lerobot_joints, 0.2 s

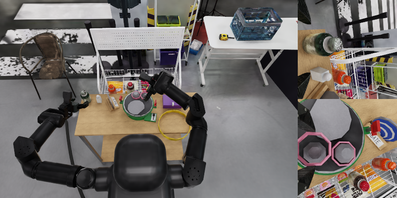R joints -92 -20 87 -66 -46 59 50, 606 -26 249, 14 40 -91, 94 -33 0, 67. L joints 81 101 63 -94 91 18 1, 599 445 216, 80 -16 -59, -20 -98 0, 93. Camera -147 -31 1361, 54 -1 -84, -2 -100 1
{"right_j1.pos": -91.9, "right_j2.pos": -19.7, "right_j3.pos": 86.7, "right_j4.pos": -66.3, "right_j5.pos": -46.0, "right_j6.pos": 58.9, "right_j7.pos": 50.4, "right_grip.pos": 71, "left_j1.pos": 80.6, "left_j2.pos": 100.5, "left_j3.pos": 63.4, "left_j4.pos": -93.5, "left_j5.pos": 90.9, "left_j6.pos": 18.0, "left_j7.pos": 1.1, "left_grip.pos": 98}

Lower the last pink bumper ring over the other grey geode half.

{"right_j1.pos": -92.2, "right_j2.pos": -18.1, "right_j3.pos": 87.5, "right_j4.pos": -62.8, "right_j5.pos": -44.9, "right_j6.pos": 57.4, "right_j7.pos": 52.1, "right_grip.pos": 65, "left_j1.pos": 81.0, "left_j2.pos": 100.3, "left_j3.pos": 63.1, "left_j4.pos": -92.1, "left_j5.pos": 90.1, "left_j6.pos": 17.0, "left_j7.pos": -0.4, "left_grip.pos": 98}
